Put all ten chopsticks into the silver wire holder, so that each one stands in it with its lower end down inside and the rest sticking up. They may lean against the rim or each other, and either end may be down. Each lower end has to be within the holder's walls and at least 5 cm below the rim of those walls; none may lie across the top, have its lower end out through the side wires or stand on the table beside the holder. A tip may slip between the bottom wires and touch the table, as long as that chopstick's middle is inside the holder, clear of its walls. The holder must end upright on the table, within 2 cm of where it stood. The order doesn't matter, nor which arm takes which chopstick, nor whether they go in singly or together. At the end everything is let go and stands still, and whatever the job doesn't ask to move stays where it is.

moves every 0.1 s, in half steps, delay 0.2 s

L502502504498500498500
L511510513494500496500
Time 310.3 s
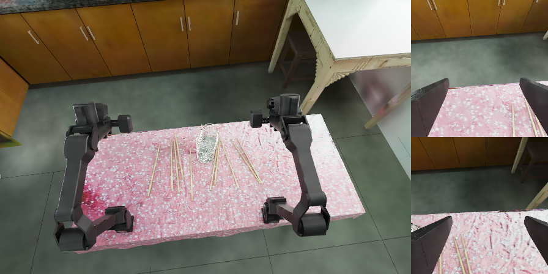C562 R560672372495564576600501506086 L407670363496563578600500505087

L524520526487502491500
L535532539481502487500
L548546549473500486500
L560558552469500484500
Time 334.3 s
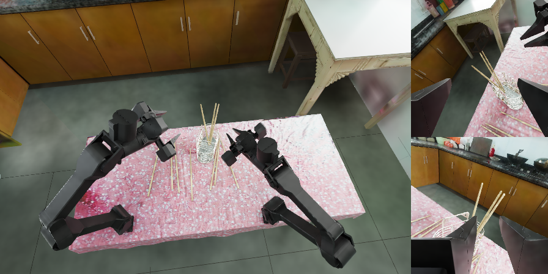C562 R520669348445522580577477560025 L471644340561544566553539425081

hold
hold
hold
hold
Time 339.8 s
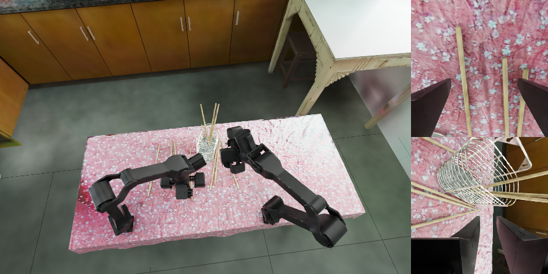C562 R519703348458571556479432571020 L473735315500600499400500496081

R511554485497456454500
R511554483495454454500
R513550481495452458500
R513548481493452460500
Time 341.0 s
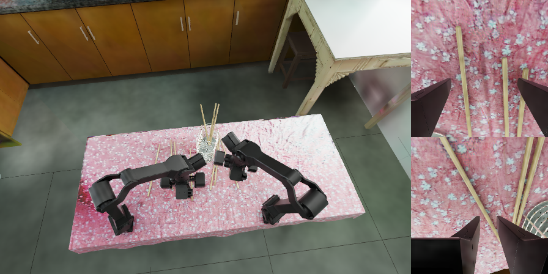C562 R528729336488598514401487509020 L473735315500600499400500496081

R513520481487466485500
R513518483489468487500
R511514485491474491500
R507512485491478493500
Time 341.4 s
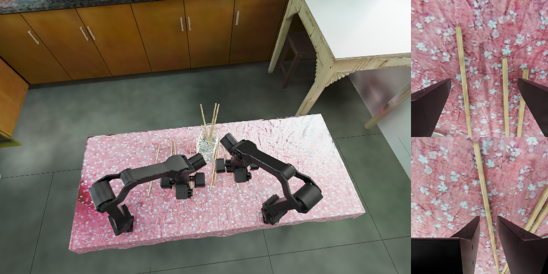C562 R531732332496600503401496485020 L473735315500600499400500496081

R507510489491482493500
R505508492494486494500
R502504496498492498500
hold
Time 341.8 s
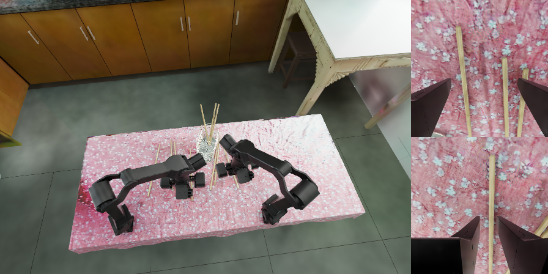C562 R532734330500600498404499472020 L473735315500600499400500496081

hold
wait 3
R496504504 L500506500
R490510507 L500512500
R487514509 L498514498
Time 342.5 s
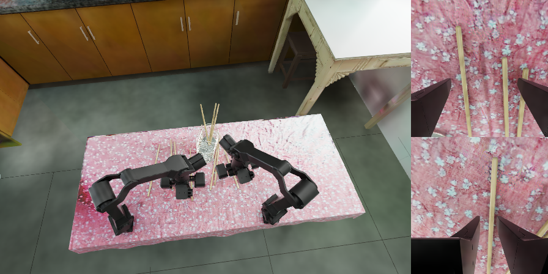C562 R532735330500600497404499471020 L473736315500600499400500496081

R487514509 L500512498
R490516507 L500516498
R496520504 L500522498
R500518500 L498520498
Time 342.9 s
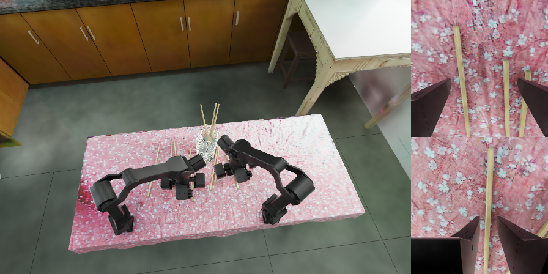C562 R530737332500600498404499471020 L472738314500600499400500496081

R500512500 L500512500
R500506498 L500506500500502500460
L500502500500502500460
R500502500500502500486 L500502500500500500460
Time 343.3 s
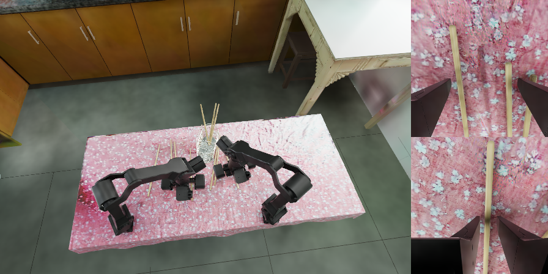C562 R529740332500600498404499471020 L472741314500600499400500496066

R500502500500502500486 L498500500500500500461
L500500500500500500483
R500500498 L500500500500500500494
R500500500500500500496 L502500500500500500491
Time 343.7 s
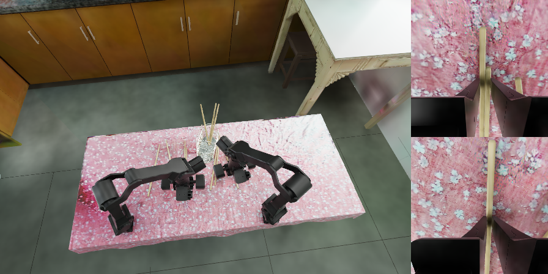C562 R529740332500600498404499472005 L472741314500600499400500497010

L500502500500500500491
L500500500500500500491
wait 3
R500476502502502502496 L500468502502498498491
R500454502504502504496 L500434504504498496491
R499432516509510509496 L509404519507496489491
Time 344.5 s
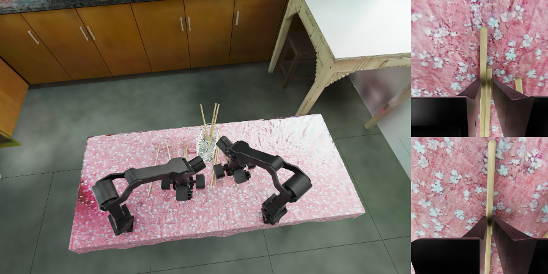C562 R529739332500600498404499472005 L473740315501600500400501497010

R500426528511520511496 L517394533509494487491
R499428540513530515496 L524398546511490485491
R499436542511534517496 L524410550511486485491
R500464526507520512496 L514452531505490490491
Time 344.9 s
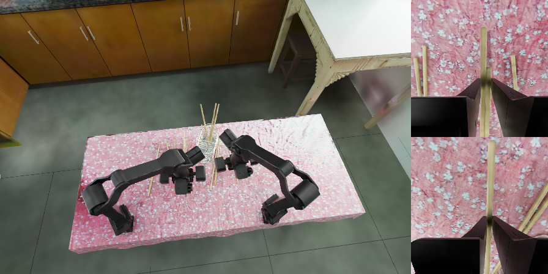C562 R530728336495600504402495481005 L475723319507600504400507494010

R499486510504506504496 L505484512
hold
hold
R499480514503514508496 L509474515504494496491
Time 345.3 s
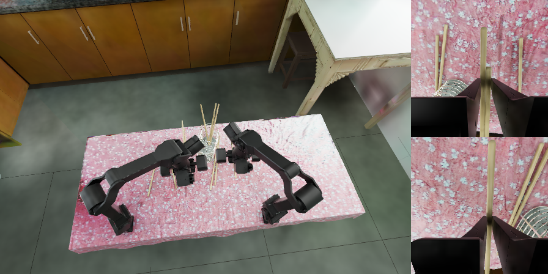C562 R529722340490599509401490493005 L477714325512599509402513488010

R500462528507528515496 L519446535505486490491
R501454534507536519496 L523434542507480483491
R500456530507536517496 L519440539507480483491
R500458530505536518496 L517446537507478485491
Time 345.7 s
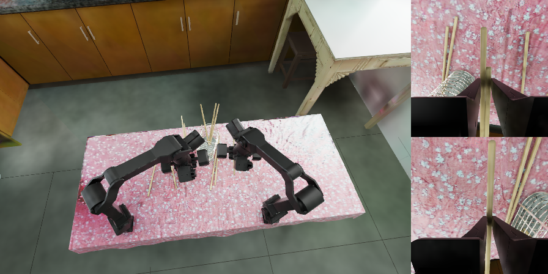C562 R529716344484598515402483508005 L480706330517598513404519481010

R500462528506536520496 L519448535505476486491
R500460528506536522496 L517448537505474484491
R500462526506534520496 L515448535503472484491
R500462528506534522496 L515448535503472482491
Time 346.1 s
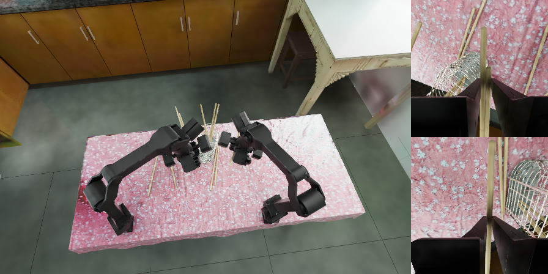C562 R529709350477594523410470531005 L484696337525595520411530467010

R498462528504534522496 L515450535503472482491
R500462526504534524496 L517452533502472480491
R500464524504532524496 L517452533500472480491
R500466524504532524496 L516452531500474478491
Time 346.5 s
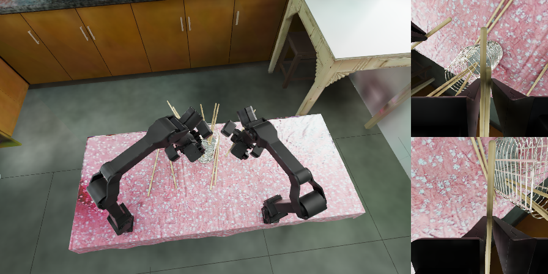C562 R529703355471591531423459548005 L487687343531591527422540453010

R500464524504532524496 L514452531500472478491
R500464522504532526496 L512456531500472478491
R500466522502530528496 L512456531500472478491
R500466524502530528496 L514458527500474476491
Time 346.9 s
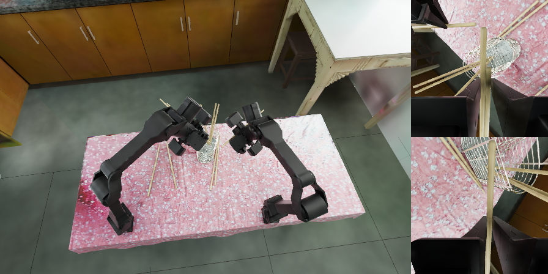C562 R529696360465584542446445564005 L491677351538585535442552437010

R498466522502528528496 L514458529500474476491
R500468520502528530496 L514458529500476474491
R502470520502528530496 L512458527498476474491
R500470520502526530496 L510458527498476472491
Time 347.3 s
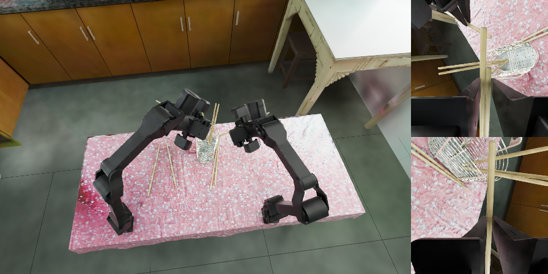C562 R529691364461577550469437572005 L494670356544579542460559430010

R500470520500526532496 L512460525498476472491
R499470518501524534496 L514462523498478470491
R499472518501524534496 L512462525498478470491
R499472518500522532496 L510462523498478470491
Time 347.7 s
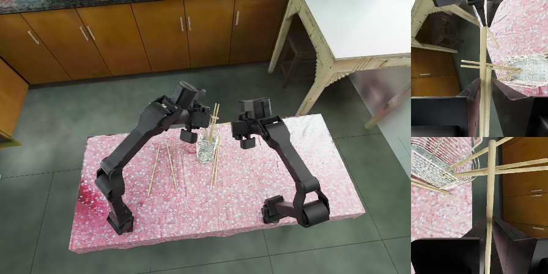C562 R529685369455566560501433574005 L497661362551570550487564424010

R499474516499522534496 L510462523498478470491
R501474514499520536496 L512466521496480468491
R499474514501520536496 L510464521495480466491
R499474512499518536496 L510468521493482466491
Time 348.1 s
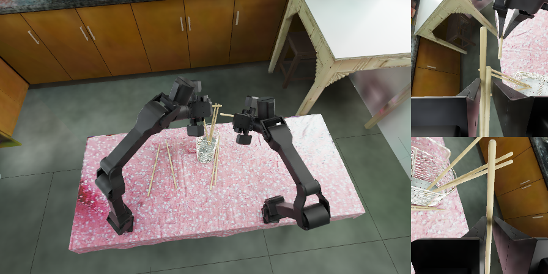C562 R529680373452556567528437572005 L499654366556560557513562423010

R499474508499516536496 L510466521495482466491
R500476506499514538496 L509466519495484464491
R500476506499514538496 L509468519493484464491
R498478502497512538496 L509470517493484462491
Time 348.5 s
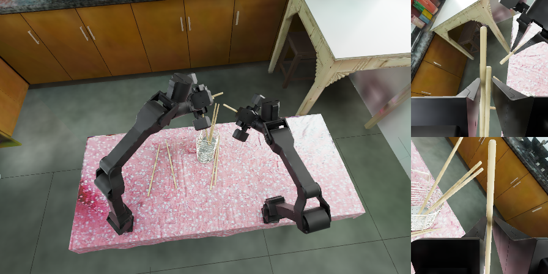C562 R529675375448544574552447567005 L502648371561548563537553424010

R498478500497510538496 L507470517493486462491
R500480498497508538496 L507472517493488462491
R500480500497510538496 L507470515493488462491
R500480498497508540496 L505470516493490460491
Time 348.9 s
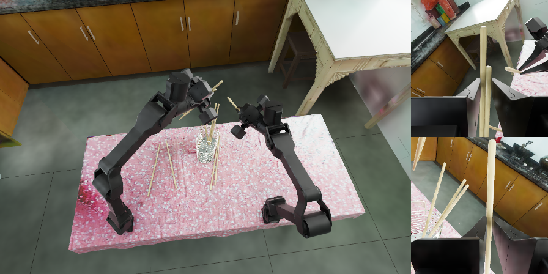C562 R529671376445531578569465563005 L503642375564535568557538427010

R500478500497508538496 L505472512493490460491
R500478500497506538496 L505474508493492460491
R500480498497506538496 L505474508493494462491
R502476498495506538496 L503466510491496463491
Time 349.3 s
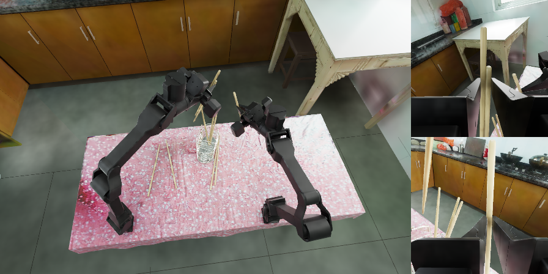C562 R529667376444518581580487558005 L505636377567521572570517430010

R500468498495504538496 L502456506489496461491
R500478498498502522496 L500472504494498476491
R500492500500500506496 L500492502497500492491
L500502500
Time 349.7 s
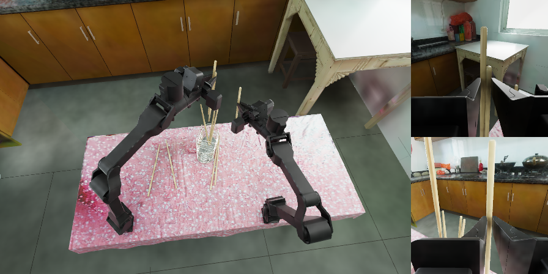C562 R529662376444507583583509555005 L506629379568509573574495432010

hold
hold
hold
hold
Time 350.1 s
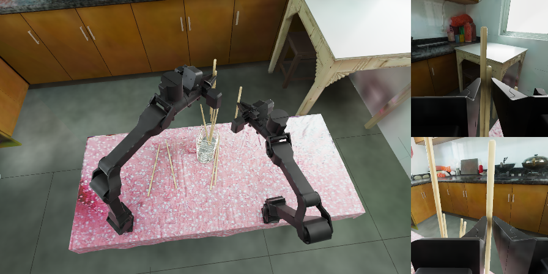C562 R529662376444507583583507556005 L506629379568509573574496432010

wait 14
L502510500500500500509
L500522498
L500526498
L500528498
L500528498500500500509
L500528498
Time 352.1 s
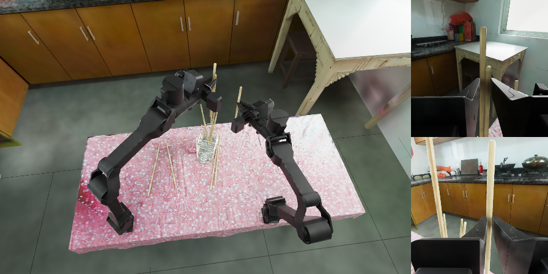C562 R529662376444507583583507556005 L506635378568510573573496432011

L498526498
L498526498
L500526498
L500524498
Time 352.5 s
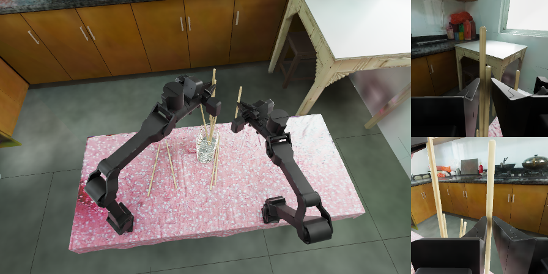C562 R529662376444507583583507556005 L505640378568510573573496432012

L498526498
L498526496
L498528498
L498526498
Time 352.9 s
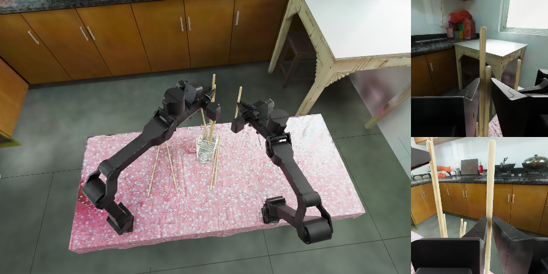C562 R529662376444507583583507556005 L505646377568510573573496432012

L500528498
L498526500
L498528498
L500526498
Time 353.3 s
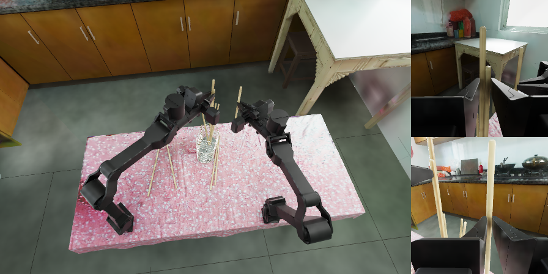C562 R529662376444507583583507556005 L505651377568510573573496432012

L500526498
L498526498
L498528498
L500526498
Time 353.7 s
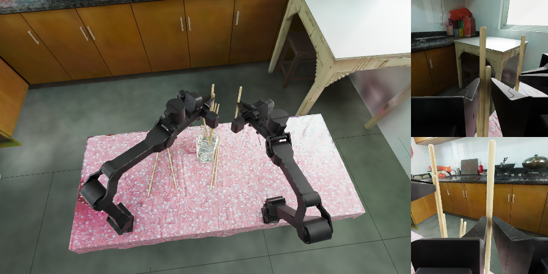C562 R529662376444507583583507556005 L505656376568510573573496432012

L500528498
L498526498
L500530498
L500528498
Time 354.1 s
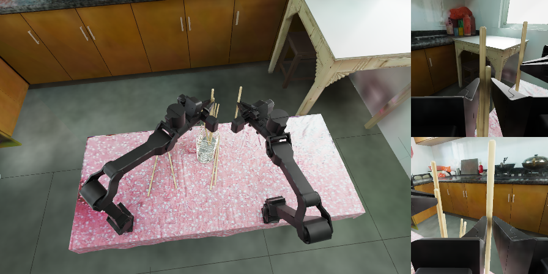C562 R529662376444507583583507556005 L504662376568509573573496432012

L498528498
L500528498
L498528500
L498528498
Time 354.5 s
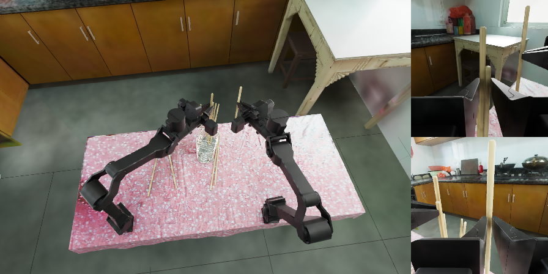C562 R529662376444507582583507556005 L504668375568509573573496432012

L498528498
L500528498
L500532498
L500530498
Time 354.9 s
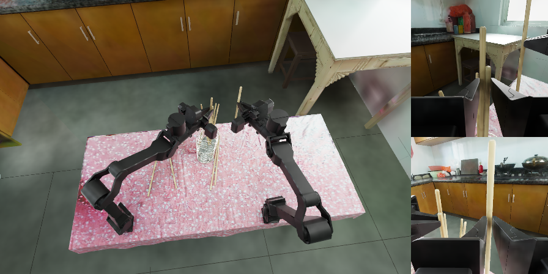C562 R529662376444507582583507556005 L504673375568509573573496432012

L500530498
L500530500
L500530498
L498532498
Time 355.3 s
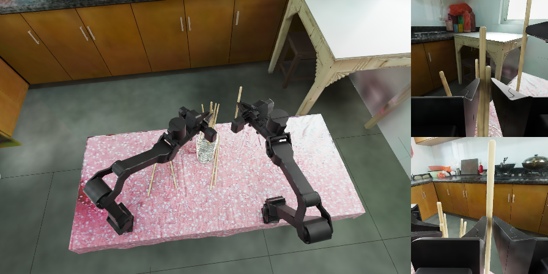C562 R529662376444507582583507556005 L504678374568508573573496432012

L500538498
L502544498
L500538498496500502521
L500530498496500504521
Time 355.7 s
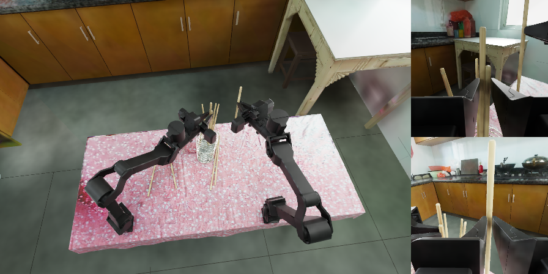C562 R529662376444507582583507556005 L503680374568504573573496432012

L500514500496500502510
L500492502
L489482491
L478472476
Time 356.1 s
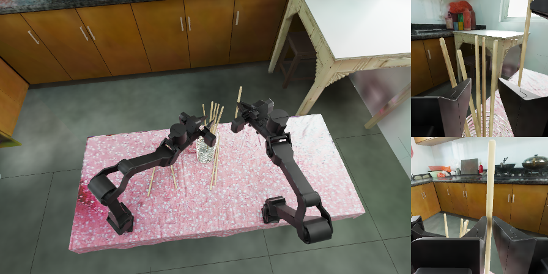C562 R529662376444507582583507556005 L503686374568509573573495432032

L446456470494494504500
L424446472486490507500
L410438473475486510500
L410438471467486513500
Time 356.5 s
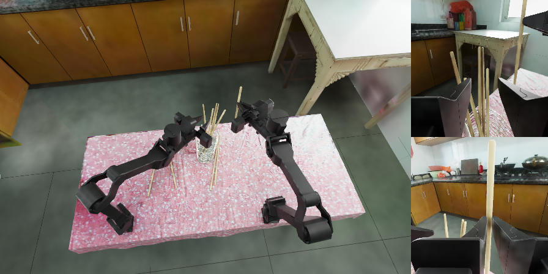C562 R529662376444507582583507556005 L494678368565514575576495435032

L409438469465484513500
L410442471467484511500
L411442469469482508539
L409438469471480508539
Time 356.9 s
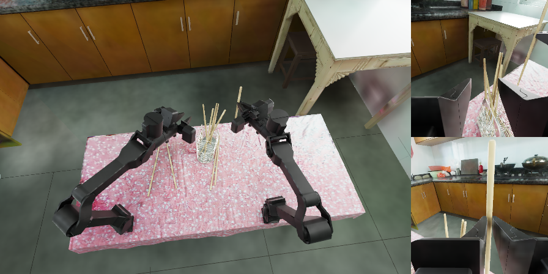C562 R529662376444507582583507556005 L476665363555536576583487446032

L446466480481488507524
L481488493494496502500
hold
hold
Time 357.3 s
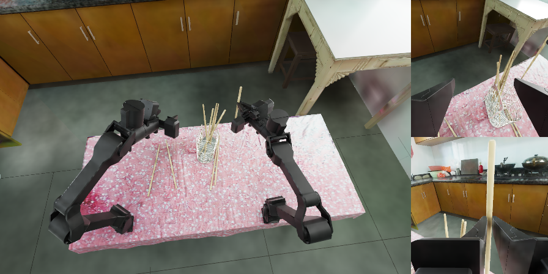C562 R529662376444507582583507556005 L465657359547548574588484455071

hold
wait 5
R468476498500500502509
R436452501
R418436500
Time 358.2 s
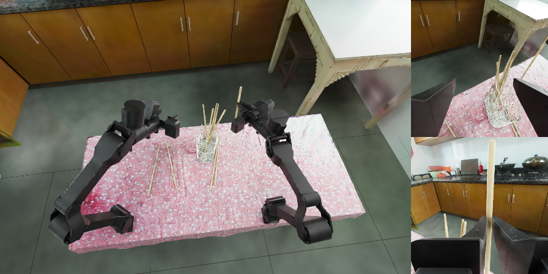C562 R527661376443507582582507556005 L465657359547548574588484455071

R418440500
R418442500498500502500
R420440500
R446470498
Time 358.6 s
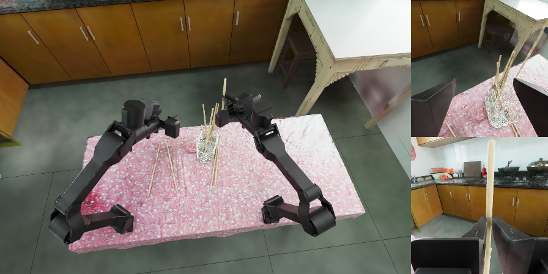C562 R510649376443507582582507556005 L465657359547548574588484455071

R472504498
R488526501
R494528498
R496530498
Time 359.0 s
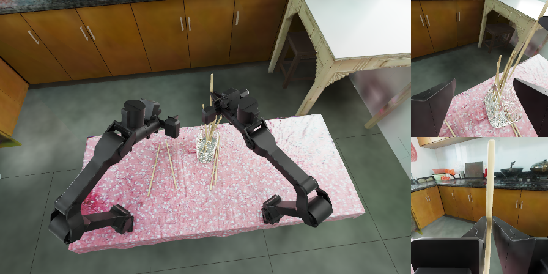C562 R502647376444507582583507556005 L465657359546548574588484455071

R498528498
R498526498
R498528496
R500528496
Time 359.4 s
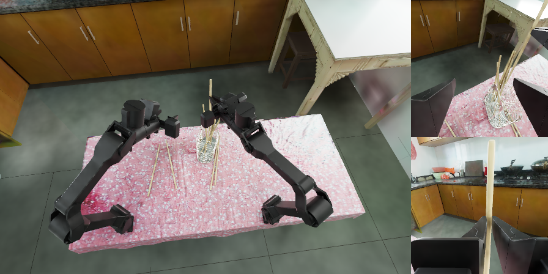C562 R501653375444507582583507556005 L465657359546548574588484455071

R500526498
R500528498
R498528498
R498530498
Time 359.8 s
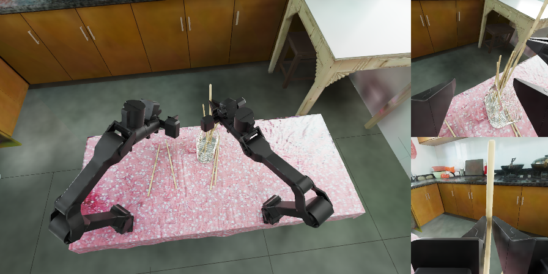C562 R501658375444507582583507556005 L465657359546548574588484455071

R498528498
R500528498
R500528498
R498532498
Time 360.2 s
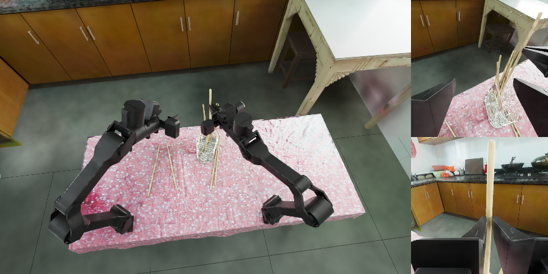C562 R501665374444507582583507556005 L465657359546548574588484455071

R498528498
R500528498
R500530498
R500532498
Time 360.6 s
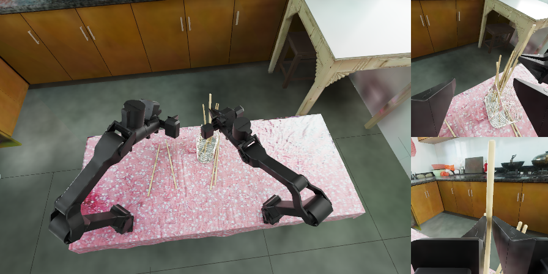C562 R501670373443507582582507556006 L465657359546548574588484455071

R498532498
R500532498
R500536500
R500532498
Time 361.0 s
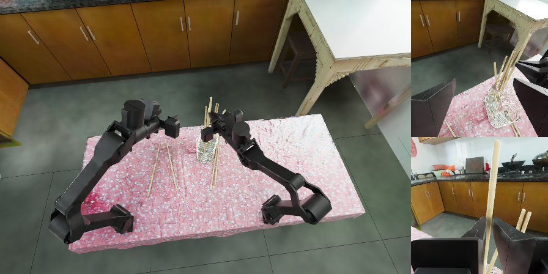C562 R501676372443506582582507556006 L465657359546548574588484455071

R500538498498502498509
R498542498
R498542500
R500532500
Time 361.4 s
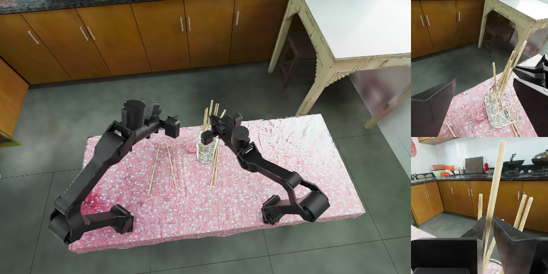C562 R501682372444507582583507556008 L465657359546548574588484455071

R500534498
R500534496498500500509
R498536496498500500495
R500522498498500500521
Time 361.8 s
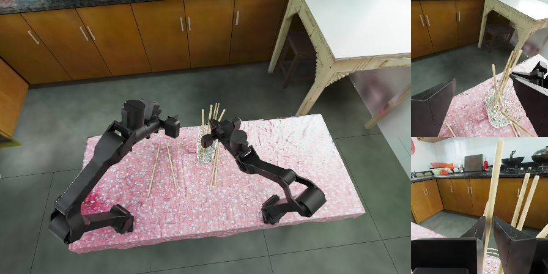C562 R501688371444508583583507555006 L465657359546548574588484455071

R500508500500500500522
R500502500500500500517
R500498500
R509486487
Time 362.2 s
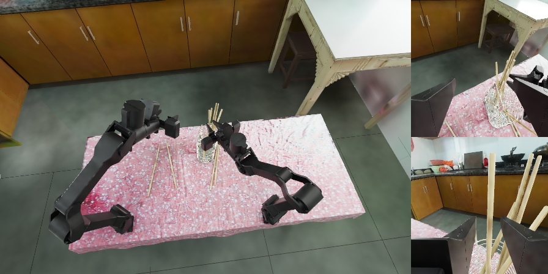C562 R501690371444507583583507555028 L465657359546548574588484455071

R518476475
R534458449499498492500
R547444432499498484500
R552436424500496472500
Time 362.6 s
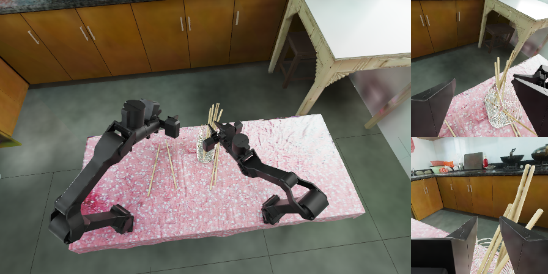C562 R505685366444508583583507555026 L465657359546548574588484455071

R554436424501496464500
R554436424501494460500
R554438424501492460500
R554438424499490462513
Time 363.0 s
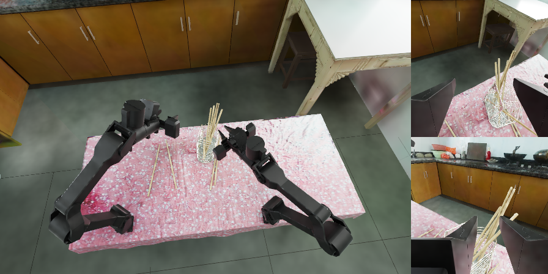C562 R515672351444521580580488559026 L465657359546548574588484455071

R554440422499490462513
R533462453500494478506
R509488485499496492500
hold
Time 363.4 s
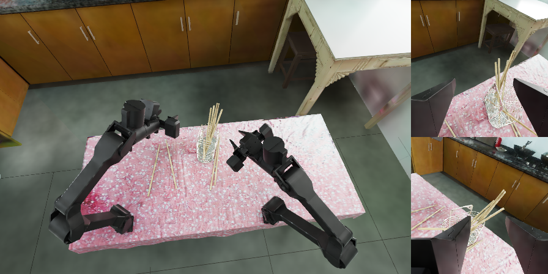C562 R525661337445534577570469564039 L465657359546548574588484455071

hold
hold
hold
hold
